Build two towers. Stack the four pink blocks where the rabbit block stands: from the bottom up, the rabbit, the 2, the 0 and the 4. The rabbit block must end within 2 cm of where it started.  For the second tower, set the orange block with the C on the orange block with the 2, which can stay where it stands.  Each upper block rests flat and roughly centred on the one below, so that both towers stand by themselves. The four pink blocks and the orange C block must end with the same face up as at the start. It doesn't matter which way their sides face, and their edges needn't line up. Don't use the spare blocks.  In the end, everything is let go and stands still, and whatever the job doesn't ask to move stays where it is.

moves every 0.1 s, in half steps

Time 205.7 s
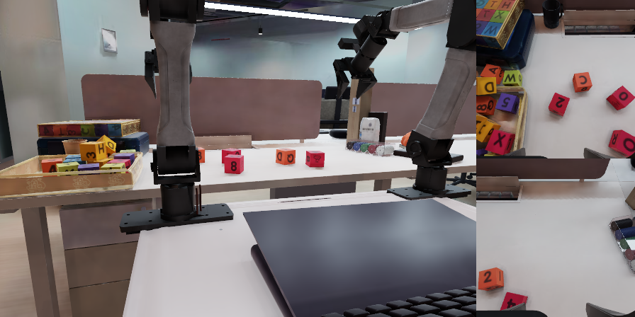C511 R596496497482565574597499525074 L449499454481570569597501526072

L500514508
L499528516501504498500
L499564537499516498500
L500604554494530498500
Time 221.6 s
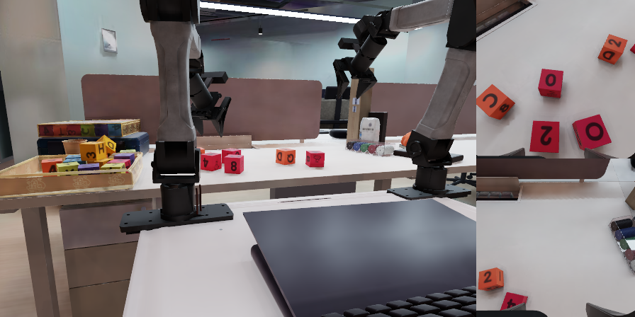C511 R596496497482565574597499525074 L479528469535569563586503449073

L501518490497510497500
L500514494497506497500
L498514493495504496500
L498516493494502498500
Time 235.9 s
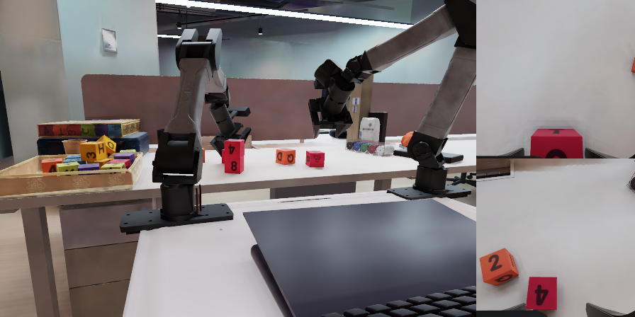C511 R575529484496564577600499506074 L493553500535582545579500439075

L500500500498500501460
L498500499498500501460
L498498499498500501470
L498498499498500501485
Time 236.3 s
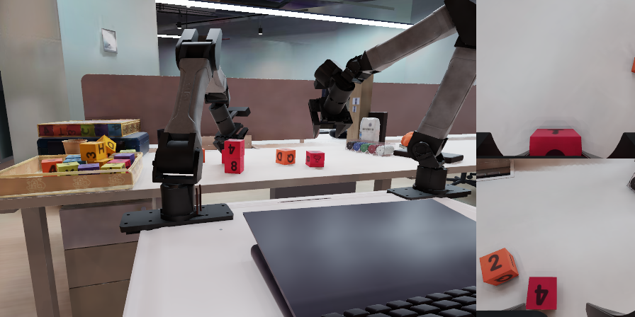C511 R575529484496564577600499506074 L493553500534582545579500439046

L500500500498500501485
L498498499498500501485
hold
hold
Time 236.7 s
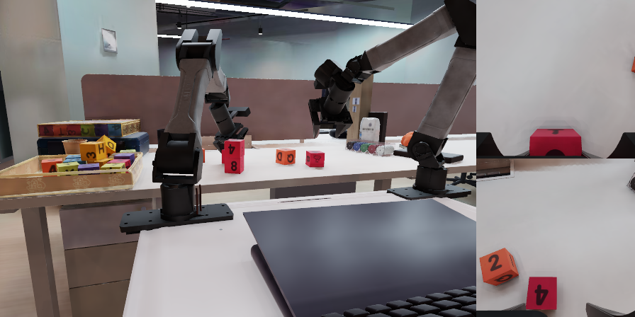C511 R575529484496564577600499506074 L493553499534583544579500439046

L499452504504500499490
L500406506509500498490
L501366496511496499490
L501336482511494499490
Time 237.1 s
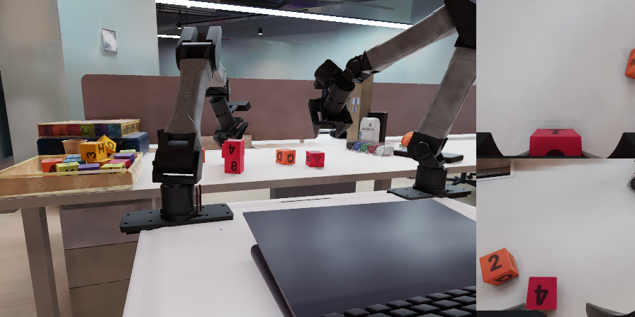C511 R575529484496564577600499506074 L493546500534583543579500439046

R488496511503500503500 L498332437506484500490
R478490525506500506500 L495334405502474499490
R463504539508500507500 L499346379501464498490
R451514550510500507500 L503372361499460498490
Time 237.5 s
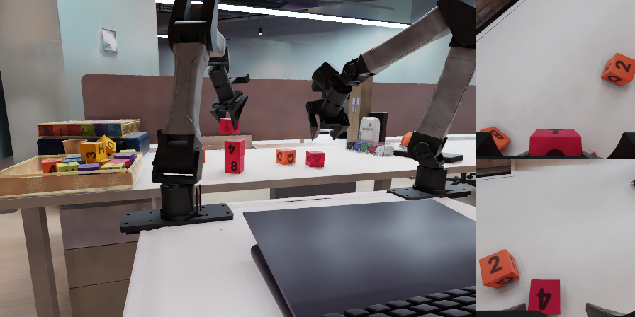C511 R573531486496564577600499506074 L492525491530582549584502445046

R454540547508500507500 L502406354495458496490
R463556539506500506500 L500430356495456496490
R477558527506500506500 L498450376499460496490
R487560515 L500464398506464495490
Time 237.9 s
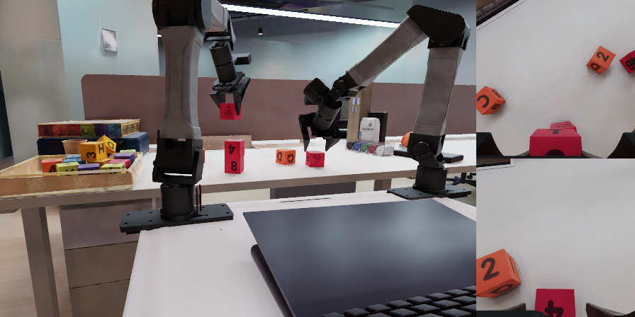C511 R569543490497565576600498506074 L493511468521582553592502461046

R492546512505500504500 L499490420508470494490
R490534514505500504500 L498512437506476495490
R490518512 L498514464508480494490
R493512508503500503500 L500502487512484493490
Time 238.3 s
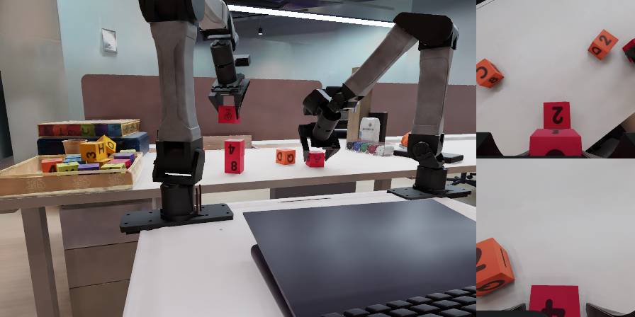C511 R569550490497565576600498506074 L493514457515585551595501469046

R496504507 L505506506510488495490
R496500507 L507516512506492495490
R496498505 L507512511506494495490
R498498506 L506512508506494495490
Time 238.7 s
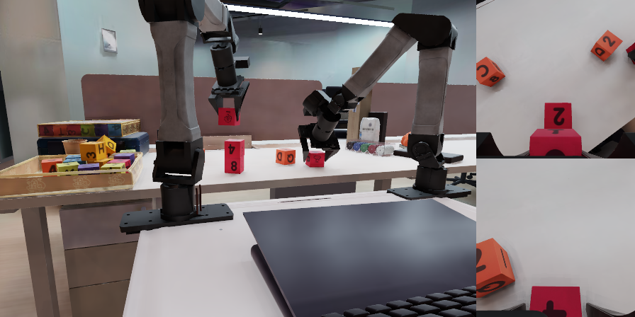C511 R568551490496564577600499506074 L492515458515584552596502471046

R499498504 L506512506504494495490
L506508506504496495490
L506508506506496495490
L506506506506496495490
